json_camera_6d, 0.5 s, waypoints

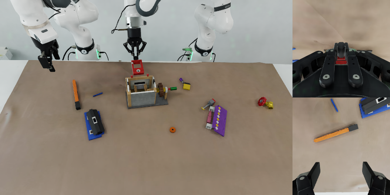R -407 -147 846, -3 61 80, 0 80 -61, 76. L -61 -233 1103, 4 91 41, 99 -10 13, 17. Camera 853, 3 -60 -80
{"right": {"position": [-0.407, -0.147, 0.846], "rotation": [0.999, 0.017, 0.029, 0.004, 0.796, -0.606], "gripper": 0.076}, "left": {"position": [-0.061, -0.233, 1.103], "rotation": [-0.161, -0.400, 0.902, 0.986, -0.103, 0.131], "gripper": 0.017}}

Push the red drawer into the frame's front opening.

{"right": {"position": [-0.407, -0.147, 0.846], "rotation": [0.999, 0.017, 0.029, 0.004, 0.796, -0.606], "gripper": 0.076}, "left": {"position": [-0.058, -0.211, 1.114], "rotation": [-0.145, -0.375, 0.915, 0.988, -0.104, 0.114], "gripper": 0.000}}
